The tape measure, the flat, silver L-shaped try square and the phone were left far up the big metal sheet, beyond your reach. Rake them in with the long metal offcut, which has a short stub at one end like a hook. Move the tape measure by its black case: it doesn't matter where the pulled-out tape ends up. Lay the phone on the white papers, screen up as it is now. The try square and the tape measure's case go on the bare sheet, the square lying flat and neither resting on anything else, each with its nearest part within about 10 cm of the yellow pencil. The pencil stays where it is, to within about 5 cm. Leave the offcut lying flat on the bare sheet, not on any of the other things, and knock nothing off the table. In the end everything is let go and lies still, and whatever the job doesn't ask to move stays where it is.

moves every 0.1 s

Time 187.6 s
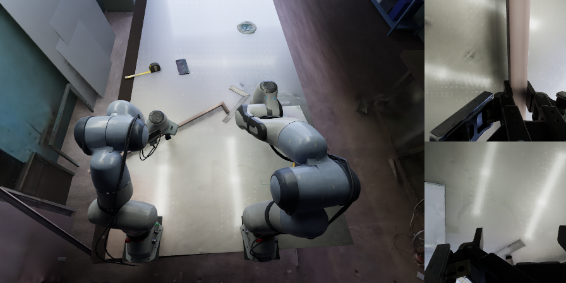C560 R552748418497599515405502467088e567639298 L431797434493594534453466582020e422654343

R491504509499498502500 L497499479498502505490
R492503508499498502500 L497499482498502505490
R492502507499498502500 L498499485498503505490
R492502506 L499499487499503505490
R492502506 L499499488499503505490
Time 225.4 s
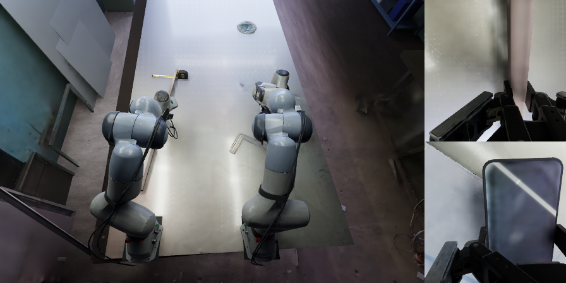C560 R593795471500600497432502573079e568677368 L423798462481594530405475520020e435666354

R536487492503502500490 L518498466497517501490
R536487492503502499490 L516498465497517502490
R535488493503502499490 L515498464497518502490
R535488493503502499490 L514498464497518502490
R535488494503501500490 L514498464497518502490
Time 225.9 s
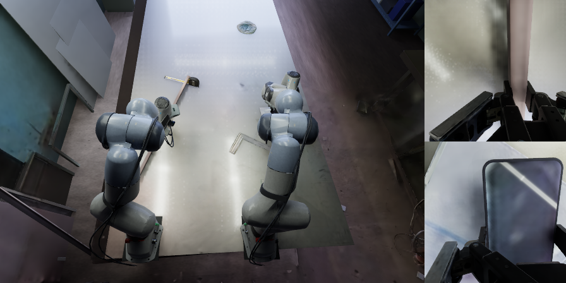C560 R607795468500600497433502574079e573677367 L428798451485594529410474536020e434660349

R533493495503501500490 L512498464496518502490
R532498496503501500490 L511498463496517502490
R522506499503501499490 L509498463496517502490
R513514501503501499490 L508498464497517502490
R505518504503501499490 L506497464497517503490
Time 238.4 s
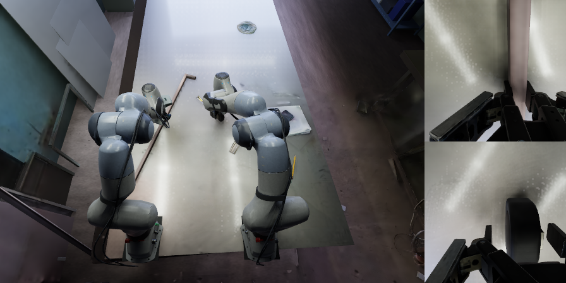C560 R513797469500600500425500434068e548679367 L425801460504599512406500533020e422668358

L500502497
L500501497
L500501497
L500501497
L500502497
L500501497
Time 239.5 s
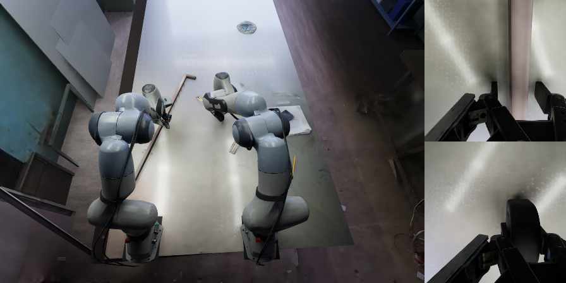C560 R514797468500600500425500434033e548678366 L425803459504599511406500533050e422668358

R499501501499500500467 L499497499
R499501501499500500467 L499497499
R499501501500500500467 L499497499
R499501502 L499497499
R498501502 L499497499
R498501502 L499497499
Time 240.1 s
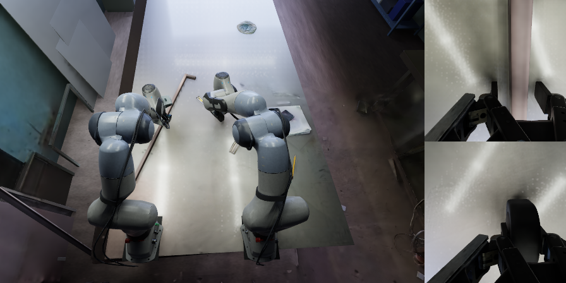C560 R514797468501600500425500434033e548678366 L425803459504599511406500533050e422668358

R498501502 L499497499
R499501502 L499497499
R499501502 L500497499
R499501502 L500497499
R499501502 L501498499
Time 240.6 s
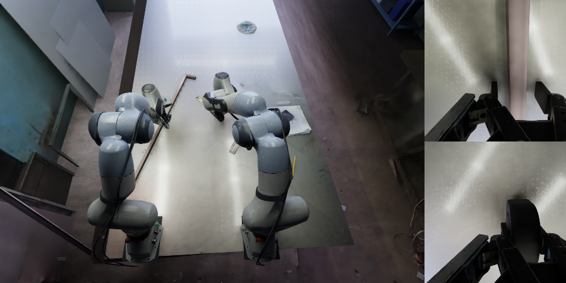C560 R514797468501600500425500433033e548678367 L424802460504599512406500534050e422668358

R499501502 L501498498
L501499498
hold
hold
hold
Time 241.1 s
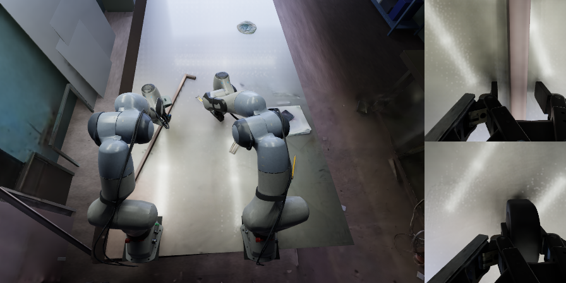C560 R513797468501600500425500433033e548679367 L424802459504599511406500534050e422668357

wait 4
R501486500 L500497501
R502471499 L500493501
R502463498 L500491501
R513460485499499500490 L500489500
R523461471 L500488499
R532464460497497500490 L500487498
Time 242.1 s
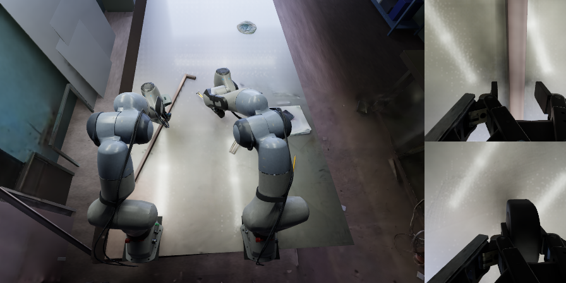C560 R515789470501600502426502433033e549675364 L425799460504599513406500534050e422666356

R539473450497496500490 L500486497
R542479445497496501490 L500485496
R541485443498496501490 L499484495
R530488451499497502490 L499488495
R528489451499496502490 L499488495
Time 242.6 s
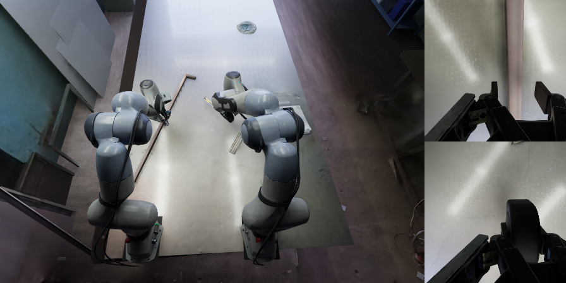C560 R529786458502600500429502430033e555664356 L425793460505599513406500534050e422664354

R528488451499496503490 L498487494
R531488448499496503490 L498486494
R525487455499497503490 L498488494
R526487453500497503490 L498487494
R527487452500497503490 L498487493
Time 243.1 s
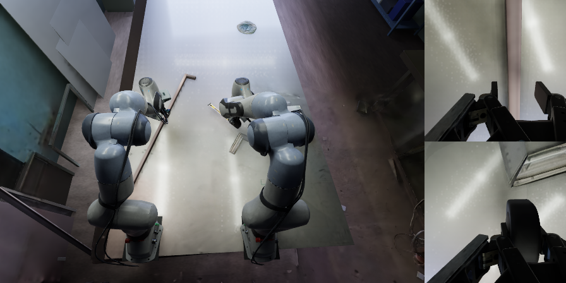C560 R539786447502600500432501427033e559657349 L425789460505599513406500534050e422662352

R530488449500496503490 L498486493
R524488455500497502490 L498488493
R526487454500497502490 L497487493
R526487453500497502490 L497487492
R530488450500497502490 L497486491
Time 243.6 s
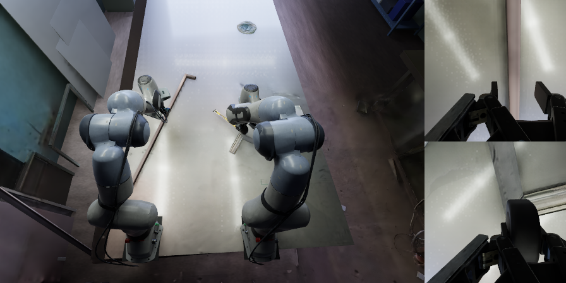C560 R549786436502600500436501424033e562651342 L425785459505599513406501534050e422659349

R525488456500498502490 L497488492
R527488455500497502490 L497488491
R528488453500497502490 L496487491498499502500
R531489450501496502490 L496486490498499502500
R525489457501498502490 L496489491498499502500
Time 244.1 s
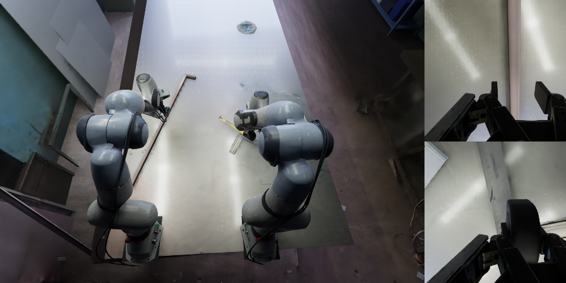C560 R559786426502600499439500421033e564647335 L426781457506599513406501534050e421657346

R526489455501498502490 L496488490498499502500
R527488454501497502490 L496488489498499502500
R531489451501496502490 L495487488498499502500
R525489457501497502490 L495489490498499502500
R525489456 L495488489498499502500
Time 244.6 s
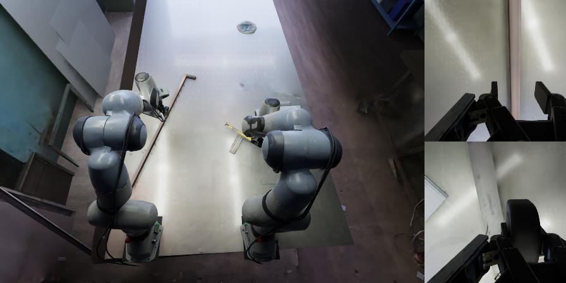C560 R571786414501600498442499418033e566644326 L426776454506599513406501534050e421654343

R525489455502498501490 L495488489498499502500
R529490452502497501490 L495487488498499502500
R523490458502497501490 L495489490498499502500
R524490456501497502490 L495488489498499502500
R525490455501497502490 L494488489498499502500
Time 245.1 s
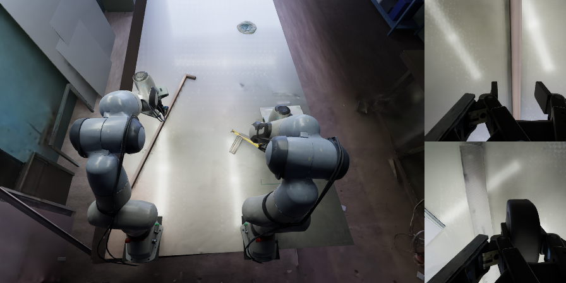C560 R581785403501600498446499416033e567641319 L426773452506599513406502535050e421652339

R528490453502497502490 L494487488498499502500
R522490459502498501490 L494489490498499503500
R522490458502498501490 L494488490498499503500
R522491456502497501490 L494487489498499503500
R527492453502496501490 L494486489498499503500
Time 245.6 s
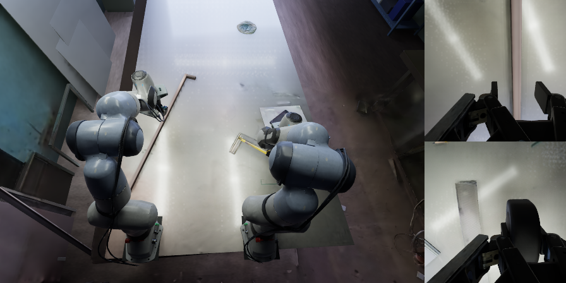C560 R591785392500600498449498414033e569640312 L426769449507599513406502535050e421649336

R522492459502497501490 L494488490498499503500
R517502464502497500490 L494488490498499503500
R511511470502497500490 L494488490498498503500
R508517473502497500490 L494488490498498503500
R507519475 L494489491498498503500
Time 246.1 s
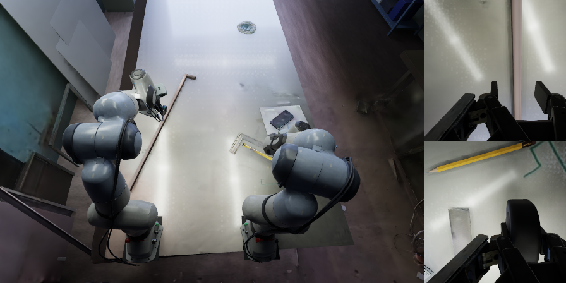C560 R598788384500600500451500413033e570639309 L426765446507599512406502535050e421647332

R505520480 L494489491499498503500
R502519485 L494489491499498503500
R500518488 L494490491499498503500
R499516490 L494491492498498503500
R498513490 L494492493498498503500
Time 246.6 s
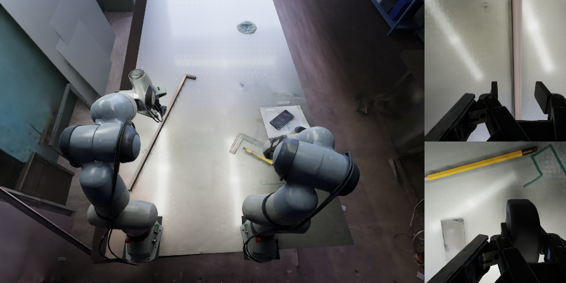C560 R600793382501600500452500412033e571640313 L426762444507599513407502535050e420646329

R498510491 L494492494498498503500
R497509491 L494491494498498503500
R497508492 L494490493498498503500
R497506492 L494491494499498503500
R497504492 L494493495499497503500
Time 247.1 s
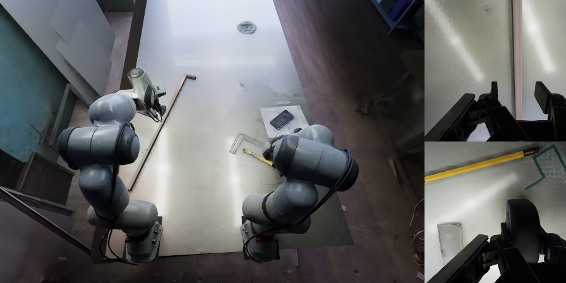C560 R600796381501600500452500412033e572641316 L426760443507599512407502536050e420645327

R496503492 L494495496499497502500
R496502493 L494497497498497503500
R496501493 L494497498498497503500
R497501494 L494497499498497503500
R497500495 L496497500
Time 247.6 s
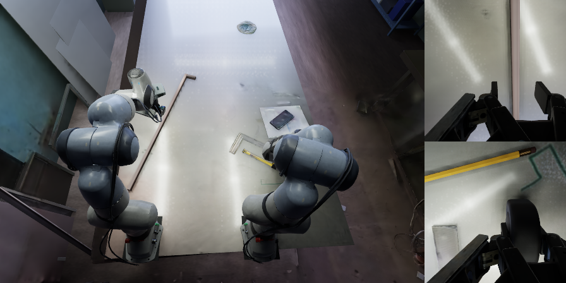C560 R600797380500600500452500412033e572641316 L424760441505599512406501535050e420645326

R498499497 L498497501
R499498499 L500497502
R499498499 L501498503
R499498499 L501499503
R499498499 L500501502
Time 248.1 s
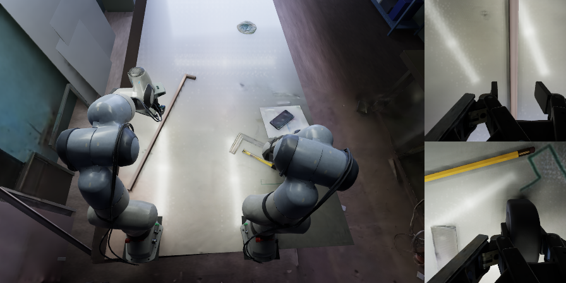C560 R599797380500600500452500412033e572641316 L424759441504599511406500533050e420644326

R499498499 L500502502
R499498499 L500502501
R499498499 L500502501
R499498499 L500502501
R499498499 L500502501
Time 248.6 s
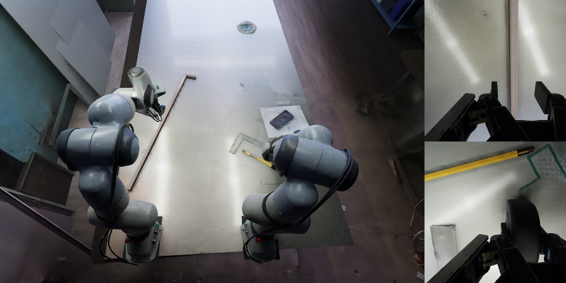C560 R599797380500600500452500412033e572641316 L424759441504599511406500533050e420644326

R500498499 L500502501
L500502501
R501498501 L500502501
R501498501 L500502501
R501499501 L500502502
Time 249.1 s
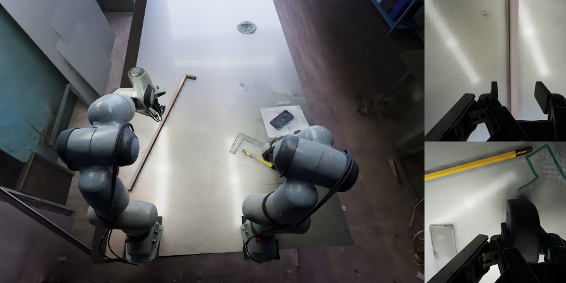C560 R599797379499600500452500412033e572641316 L424759441504599511406500533050e420645326

L500501502
hold
hold
hold
hold
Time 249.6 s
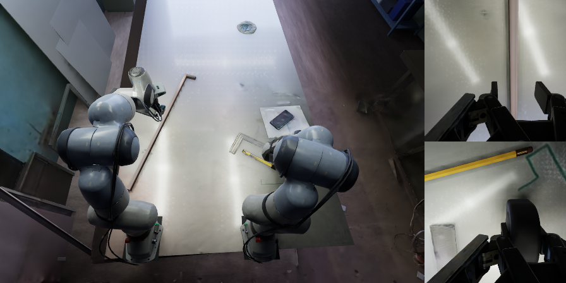C560 R599797379500600500452500412033e572641315 L424759442504599511406500533050e421645326

hold
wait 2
R500500500499500500540
R500500500499500500540
R500500500499500500540
R500500501499500500540
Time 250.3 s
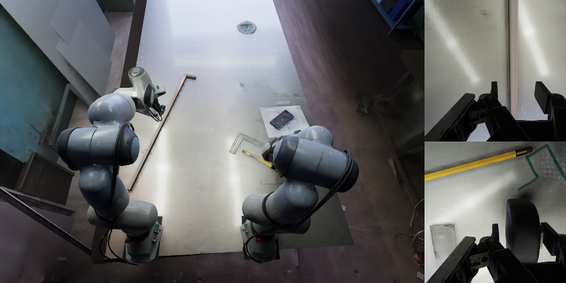C560 R599797379499600500452500412054e572641315 L424759442504599511406500533050e421645326

R500500501499500500535
R501500501500500499522
R501500501500500499510
R500501500
hold
hold
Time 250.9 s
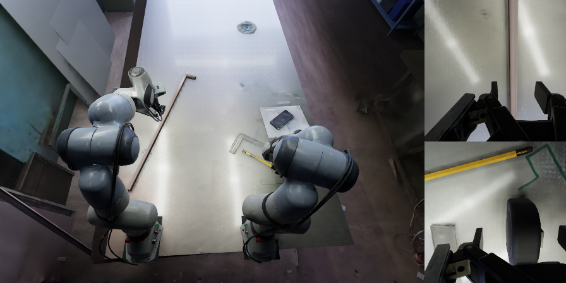C560 R599796380499600500452500412088e572641315 L424759442504599511406500533050e421645326

hold
hold
hold
hold
R500482500
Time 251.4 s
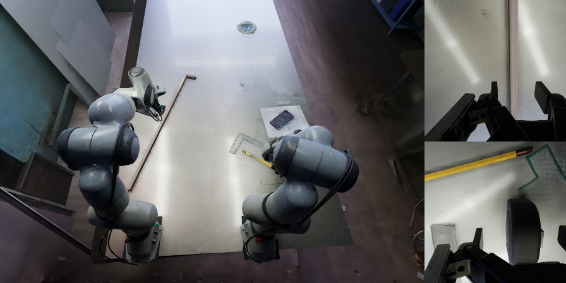C560 R599796380500600500452500412088e571640314 L424759442504599511406500533050e421645326

R500463500
R501441502
R503424505
R505420507
R505424509
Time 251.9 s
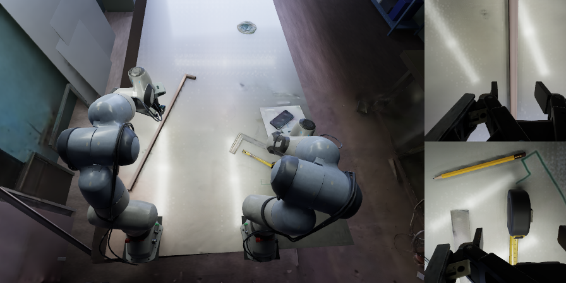C560 R600776382500600499452500412088e567639297 L424759442504599511406500533050e421645326

R503449505
R501474503
R500493500
hold
R500503499
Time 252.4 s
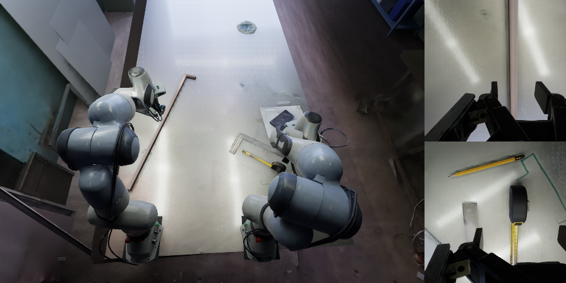C560 R601766383501600501452502413088e565639287 L424759442504599511406500533050e421645326

R500503500
R500503500
R500502501
R501502502
R501502502
R501502502
